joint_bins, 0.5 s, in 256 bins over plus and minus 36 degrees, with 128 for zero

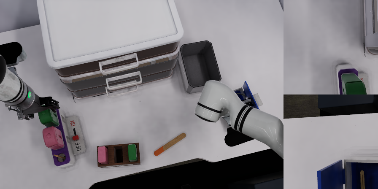R joints 40 112 -133 -53 20 85 -137, 310 -329 43, 7 -52 -85, -11 85 -52, 7. L joints -54 -94 98 61 -47 -99 -25, 392 249 187, 0 0 -100, 6 -100 0, 56. Camera 159 27 978, 27 -6 -96, -21 -98 0

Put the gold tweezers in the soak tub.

132 127 120 133 135 124 133 71 128 128 128 128 128 128 128 233
